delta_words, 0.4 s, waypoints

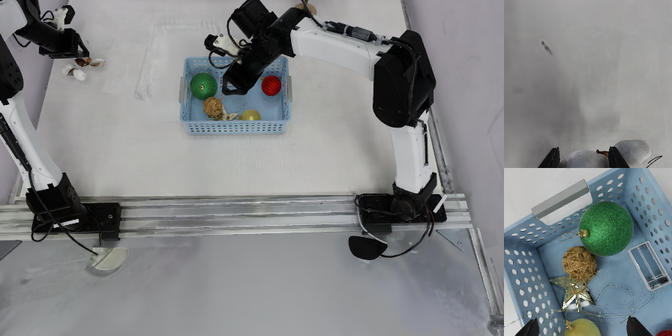R -46 739 535, -53 85 7, 40 18 90, 66. L -495 820 690, 24 92 32, 97 -22 -11, 38. Camera 876, 0 93 38, 100 0 0

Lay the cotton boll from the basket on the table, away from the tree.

R down 1 near 1 tipaway 0 close 1 L left 6 up 27 away 33 tipaway 9 tipleft 1 close 7
